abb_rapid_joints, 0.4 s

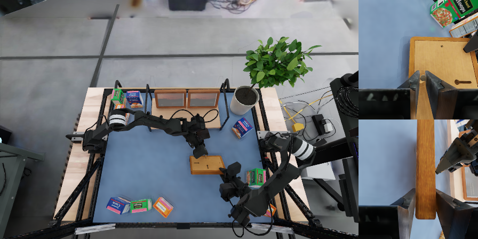R joints 54 117 69 -66 52 51, -144 -188 77, 66 50 -56, 64 1 77, 21. L joints 5 137 93 -1 33 -26, -48 -125 53, -50 -64 -58, -75 -1 66, 7. Camera -252 15 920, 41 0 -91, 0 -100 0
T_ROB_R: MoveAbsJ [53.7,116.7,69.0,-65.9,52.3,50.7], vmax, fine, tool0;
T_ROB_R: g_MoveTo 21.2;
T_ROB_L: MoveAbsJ [5.1,136.6,92.7,-1.4,33.4,-25.7], vmax, fine, tool0;
T_ROB_L: g_MoveTo 6.9;

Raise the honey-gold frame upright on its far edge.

T_ROB_R: MoveAbsJ [53.5,116.6,68.9,-65.9,52.3,50.6], vmax, fine, tool0;
T_ROB_R: g_MoveTo 0.0;
T_ROB_L: MoveAbsJ [5.1,136.6,92.5,-1.2,33.5,-25.8], vmax, fine, tool0;
T_ROB_L: g_MoveTo 32.4;
